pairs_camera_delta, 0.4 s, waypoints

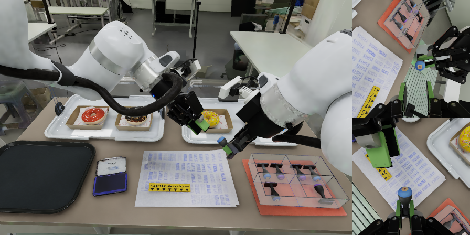R 143 80 537, -38 55 74, 64 -43 64, 14. L 65 27 543, 68 73 6, 39 -30 -87, 38. Camera 573, 3 -78 -63

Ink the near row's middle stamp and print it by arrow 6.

R: position x=-18 y=-3 z=+3 rotation rx=+2.6 ry=-3.0 rz=-2.2 grip=-14 | L: position x=+0 y=+1 z=+0 rotation rx=+0.0 ry=+0.1 rz=+0.0 grip=+1
